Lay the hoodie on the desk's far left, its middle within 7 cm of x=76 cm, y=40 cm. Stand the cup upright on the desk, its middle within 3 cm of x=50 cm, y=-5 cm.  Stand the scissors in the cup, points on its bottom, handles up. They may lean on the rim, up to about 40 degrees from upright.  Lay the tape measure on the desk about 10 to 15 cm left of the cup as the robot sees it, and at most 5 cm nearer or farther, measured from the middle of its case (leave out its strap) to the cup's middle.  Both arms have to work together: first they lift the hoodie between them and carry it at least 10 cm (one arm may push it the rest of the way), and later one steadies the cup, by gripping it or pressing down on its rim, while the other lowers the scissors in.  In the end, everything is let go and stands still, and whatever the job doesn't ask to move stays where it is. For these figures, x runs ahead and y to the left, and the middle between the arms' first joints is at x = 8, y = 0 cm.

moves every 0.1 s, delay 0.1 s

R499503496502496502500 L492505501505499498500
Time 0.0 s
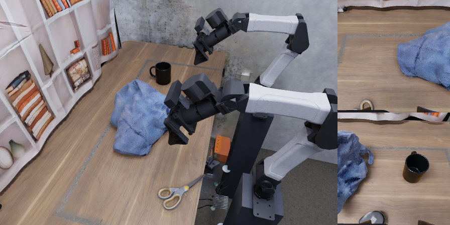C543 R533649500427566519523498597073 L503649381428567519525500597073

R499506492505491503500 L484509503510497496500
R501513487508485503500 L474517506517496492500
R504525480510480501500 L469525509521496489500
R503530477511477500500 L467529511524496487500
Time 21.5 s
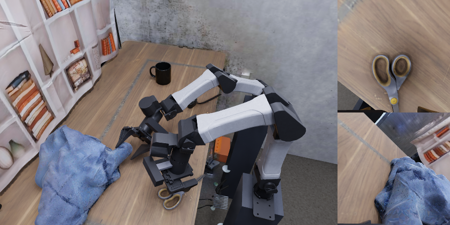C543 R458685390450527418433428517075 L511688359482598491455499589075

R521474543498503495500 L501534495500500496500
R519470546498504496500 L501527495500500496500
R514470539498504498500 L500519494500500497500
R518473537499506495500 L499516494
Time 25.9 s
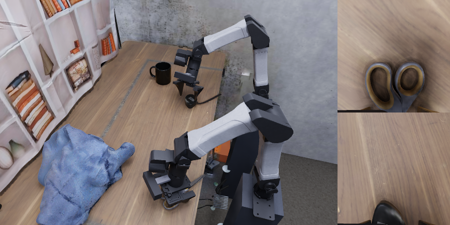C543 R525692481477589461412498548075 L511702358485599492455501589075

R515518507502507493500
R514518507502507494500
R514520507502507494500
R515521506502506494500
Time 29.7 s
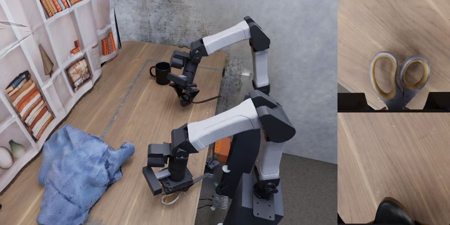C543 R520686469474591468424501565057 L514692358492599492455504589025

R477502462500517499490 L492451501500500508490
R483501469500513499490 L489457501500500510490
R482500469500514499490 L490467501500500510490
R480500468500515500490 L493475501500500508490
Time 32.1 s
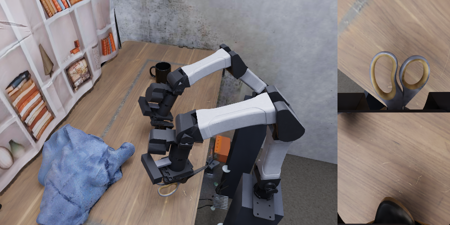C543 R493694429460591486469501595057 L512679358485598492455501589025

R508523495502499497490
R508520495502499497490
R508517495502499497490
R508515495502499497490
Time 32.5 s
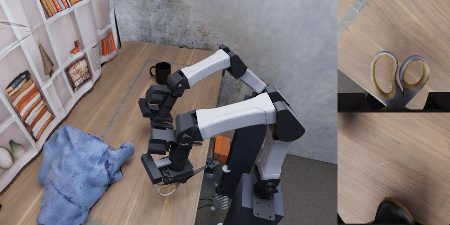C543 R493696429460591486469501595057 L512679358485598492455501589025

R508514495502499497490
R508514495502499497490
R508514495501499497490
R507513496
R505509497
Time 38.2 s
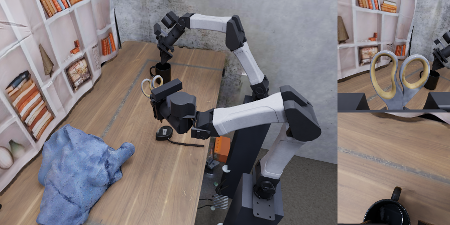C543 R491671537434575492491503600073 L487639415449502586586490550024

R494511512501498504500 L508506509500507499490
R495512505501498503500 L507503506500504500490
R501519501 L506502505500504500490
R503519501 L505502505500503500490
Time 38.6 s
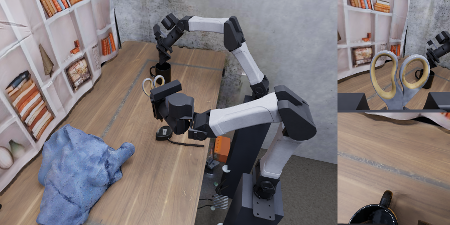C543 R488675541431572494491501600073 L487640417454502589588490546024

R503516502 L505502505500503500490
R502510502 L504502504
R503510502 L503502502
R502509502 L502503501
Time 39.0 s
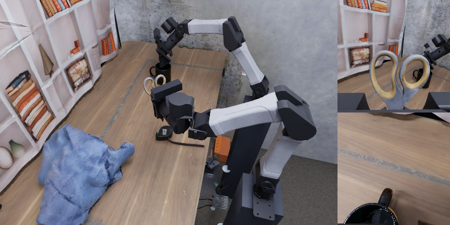C543 R488679541431572493491501600073 L488640418456501590589490544024

R503512502 L501503501
R503512502 L501503500
R503512502 L500503500
R503509501 L500503499
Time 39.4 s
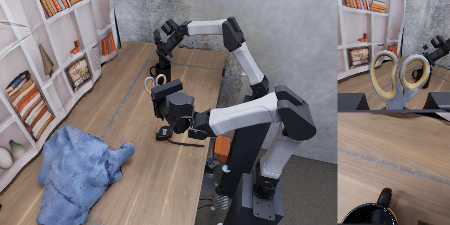C543 R488681541431572494491501600073 L489640418456501590589490544024

R503507501 L500504499
R503505502 L500503499
R502504503 L500503499
R502504502
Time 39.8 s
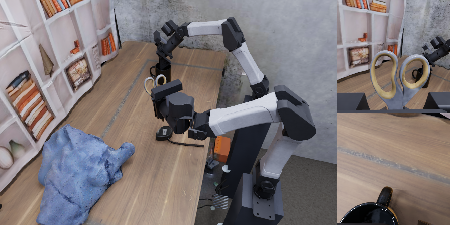C543 R488682541431572493491501600073 L489640418456502590589490544024

R502504502
R502503501
R501502501
R501502501
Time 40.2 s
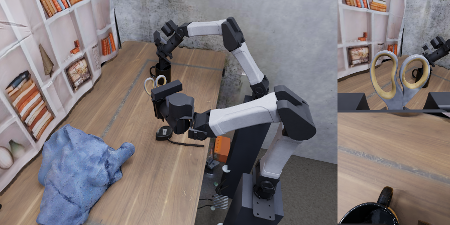C543 R488683541431572492490501600073 L489641418456502590589490544024

R501501502
R502500502
R501499502
R501499502
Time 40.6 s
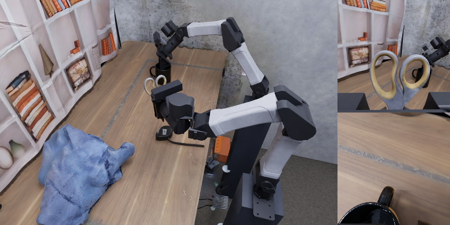C543 R488683541431572492490501599073 L489641418456502590589490544024

hold
hold
hold
hold
R500498500500500500460
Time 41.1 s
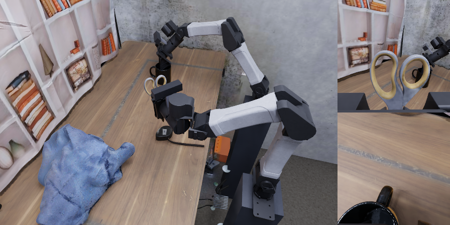C543 R489684541431572492490501599073 L489641418456502590589490544024

R500497500500500500460
R500497501500500500460
R499496501500500501464
R498496501501500501485
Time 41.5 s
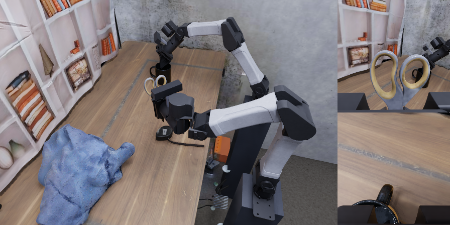C543 R489684541432573491490502599008 L489641418456502590589490544024

R497497501501500501493
R497497501501500501493
R498497501501500501493
R498484501
R498470501
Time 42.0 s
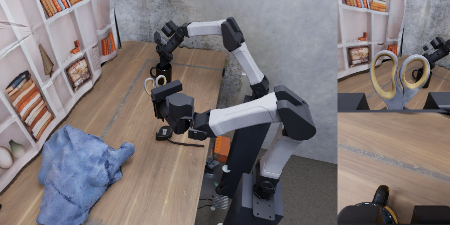C543 R490684541433574491490503599008 L489641418456502590589490544024

R497457491
R494445483503499506493
R495450471503498507493
R496455457503497508493
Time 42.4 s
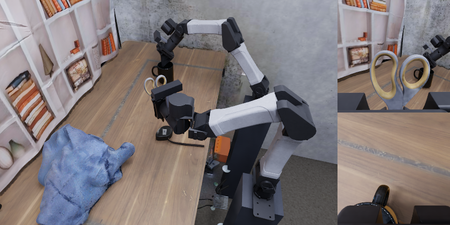C543 R492682540437577490490504599008 L489641418456502590589490544024

R498455446502496508493
R499456456501497508493
R501460459501498508493
R503464460501499508493
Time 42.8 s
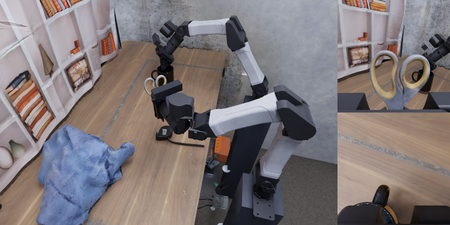C543 R491679526437577487484504599008 L489641418456502590589490544024

R507467455501500506493
R504467461501500507493
R502466459501499508493
R503466458501499508493
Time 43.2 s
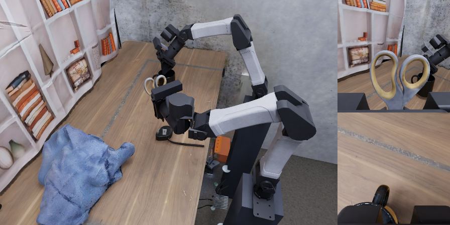C543 R493679515438577486482503598008 L489641418456502590589490544024

R506467454501499507493
R504467462500500507493
R503468461499500507493
R504469460500500508493
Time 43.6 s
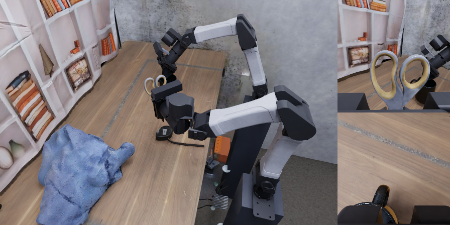C543 R494678503438577485479503598008 L489641418456502590589490544024

R506470455500500507493
R505470462500499507493
R504470461499499507493
R504470461499500508493
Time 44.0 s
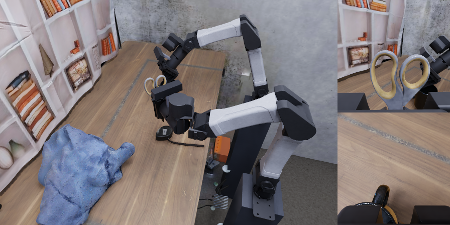C543 R496679491439577483476502597008 L489641418456502590589490544024

R506471456500500508493
R505470463499500508493
R505472462498500507493
R505474462499501507493
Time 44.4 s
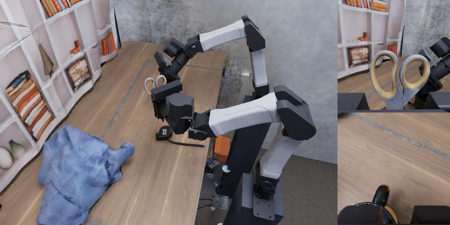C543 R497679479439577482473501596008 L489641418456502590589490544024

R505475460499501507493
R505474467498500507493
R503481478498501508493
R502487488498502508493
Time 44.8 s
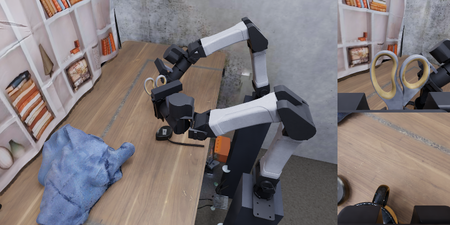C543 R498680468440577481471501596008 L489641418456502590589490544024

R503491492499503507493
R504489492498502506493
R502486491498501507493
R501486491498501506494
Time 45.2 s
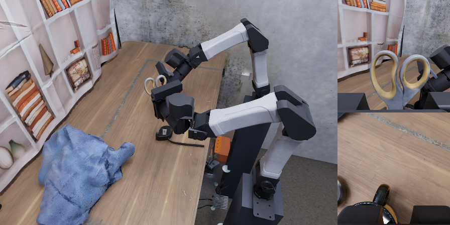C543 R498684468438576482473500596007 L489641418456502590589490544024

R503489492498500505494
R503491492499500504494
R504495492499500504494
R504498492499500503494
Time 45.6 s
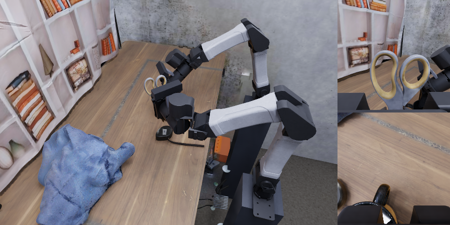C543 R498684467436574482473500596007 L489641418456502590589490544024

R506501493
R507501493
R507501493
R507501493
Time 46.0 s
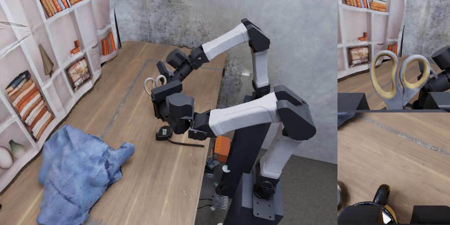C543 R497683467434573482473500596007 L489641418456502590589490544024

R507501493
R507501493
R507501493
R507502494
R506502494
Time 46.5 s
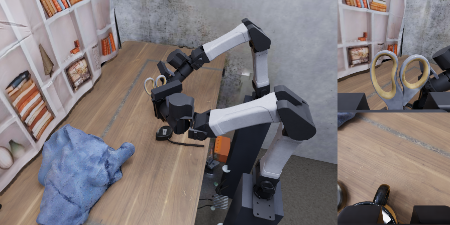C543 R497683467433572482473499596007 L489641418456502590589490544024

R505502496
R504502498
R503501499
R502501499
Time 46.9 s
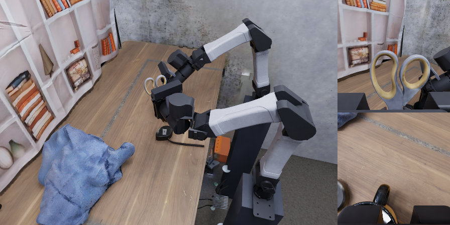C543 R498683466433572482473499596007 L489641418456502590589490544024

R502501499
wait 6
R500501500500500500515
R500501500500500500515
R500501500500500500514
R494495502
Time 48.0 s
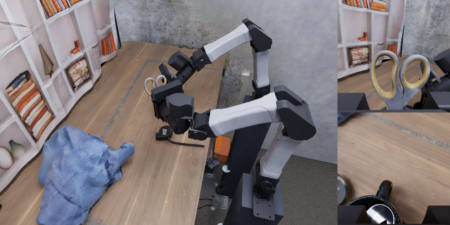C543 R501685465436574481473501596023 L489641418456502590589490544024

R492493504501501503500
R492493504501501503500
R492493504501501503500
R493481503501501503500
R494470504
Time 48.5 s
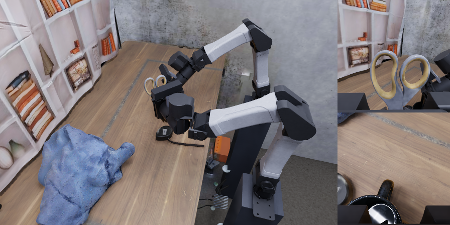C543 R501685464436574480472501596022 L489641418456502590589490544024

R493459503
R493453503500501504500
R496457502498497509500
R501463502497494512500
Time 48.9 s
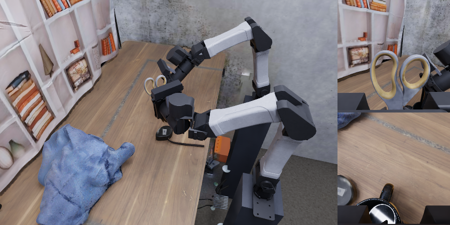C543 R500678464437575480472502596022 L489641418456502590589490544024

R508474498494489515500
R517490499493486515500
R523503499492483513500
R525508497492482512500
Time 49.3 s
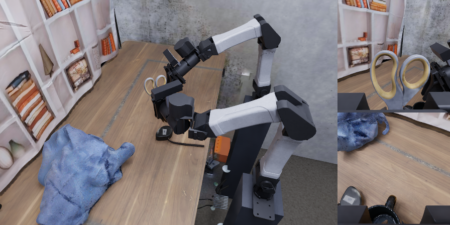C543 R500669464425558468462502592022 L489641418456502590589490544024

R524505495492481512500 L502500515
R524501493492481513500 L504500530
R519499493494485510500 L504500530
R518500493495486508500 L502498532
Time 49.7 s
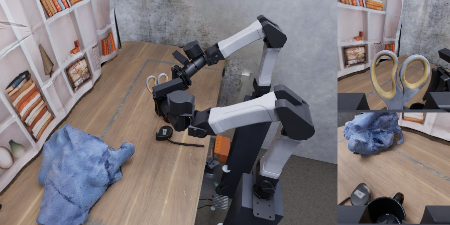C543 R504671463424545453449503586022 L491642423459502591590489541024

R516500494495487508500 L498495533501496502490
R517500497495488509500 L498493541501496502490
R515500498497491506500 L496491530501496502490
R513505498498493504500 L494487530501495503490
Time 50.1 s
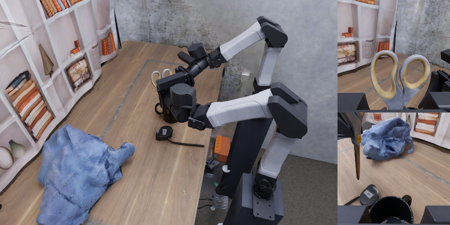C543 R507671462426534443440503580022 L494645435461504592591488540024

R510509498498494504500 L494484533502495504490
R509513501499496503500 L496485536502496504490
R509517502499497500500 L497488535502496503490
R507519502 L494488531502496503490
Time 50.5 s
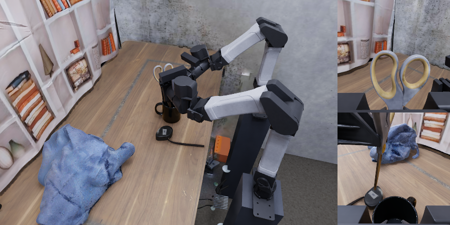C543 R509671461427528438435500576022 L496646446460505592591488540024

R506521502 L493486528502496504490
R506520503500500497500 L493484520502496504490
R505518503500500496500 L494483517502496504490
R504516504500500497500 L494483515503496504490
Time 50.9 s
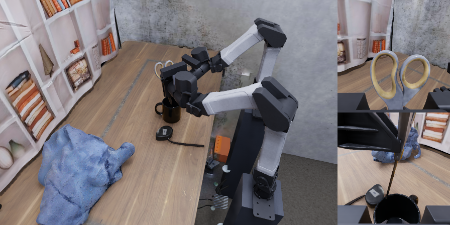C543 R510674460427527437435500576022 L496647454459506591590489542024

R504515504 L495485516502497504490
R504515504 L495487515502498503490
R505516503500500496500 L495486514502498503490
R505516503500500496500 L495485513502498503490
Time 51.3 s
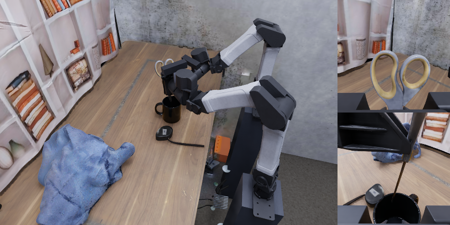C543 R509674460427527437434500576022 L496648457458506591590489542024

R505515504501500497500 L496484513502498504490
R505516503501500497500 L496485514502498504490
R505515503 L496485511502498503490
R504514503500500497500 L496485508502498503490
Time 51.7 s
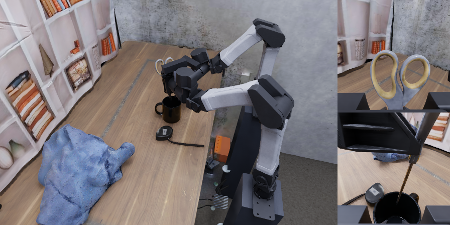C543 R509675460427527437434500575022 L497648460458506591590489542024

R504513503 L495484505503498503490
R504513503 L495484505503498503490
R505513503 L496484505502499503490
R504510503 L496485505502499503490
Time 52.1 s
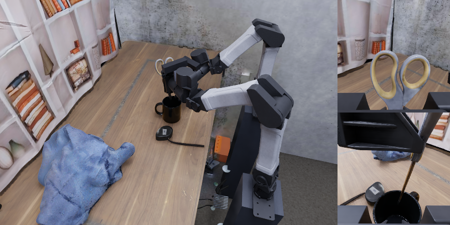C543 R510676460428527437434501575022 L496648460457505590590489543024

R504510503 L497487504502499503490
R503510503 L498493503
R503510502501501497500 L499498501
R502509502501501497500 L499498501
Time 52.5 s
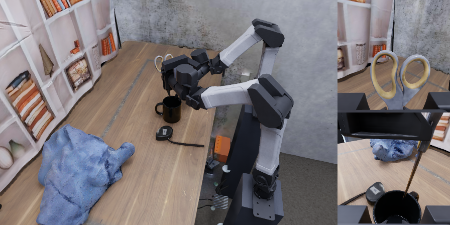C543 R510676461428527436433500575022 L495645462456503590589491544024

R502509502501502497500
R502509502501502497500
R502508502500501497500
R502508501
R502508501
R502508501
R502508501
R502508501
R502508501
R502508501
R502508501
R501505500 L500511500
R500501500 L501521500
L503535499
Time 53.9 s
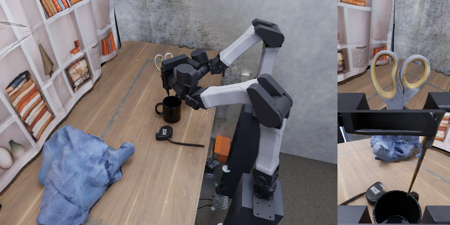C543 R510676461428527436433500574022 L495643462456499590590492544024

L507550496496500496490
L509559494495500494490
L509559493495500494490
L509553492496500495490
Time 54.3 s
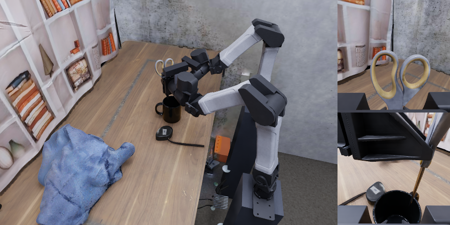C543 R510676461428527436433501574022 L495652463457497590590493543024

L509547492496500496490
L509541493496500496490
L508536493496500496490
L508533494496500496490
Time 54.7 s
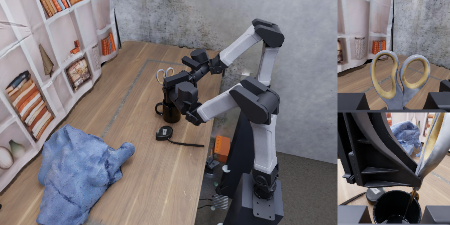C543 R510676461428527436433501574022 L496661462457498590590493543024

L508529494497500496490
L508527494497500496490
L507527493496499496490
L507525493496499496490
